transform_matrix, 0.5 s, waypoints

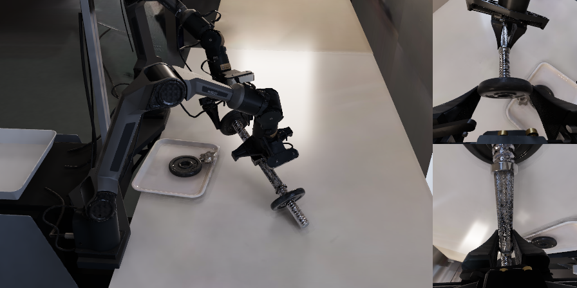R 344 -26 89, -5 43 -90, -85 -49 -18, 25. L 270 85 137, 29 -44 -85, -83 -56 1, 94. Camera 327 -1155 841, -7 84 -53, 100 8 0
right matrix: 0.524 -0.850 -0.054 0.344 -0.756 -0.494 0.429 -0.026 -0.391 -0.185 -0.901 0.089; gripper: 0.025
left matrix: 0.480 -0.828 0.289 0.270 -0.704 -0.560 -0.436 0.085 0.523 0.006 -0.852 0.137; gripper: 0.094

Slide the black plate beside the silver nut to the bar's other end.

right matrix: 0.531 -0.845 -0.061 0.344 -0.755 -0.504 0.419 -0.028 -0.385 -0.176 -0.906 0.087; gripper: 0.000
left matrix: 0.484 -0.829 0.280 0.254 -0.704 -0.559 -0.438 0.104 0.520 0.014 -0.854 0.147; gripper: 0.075
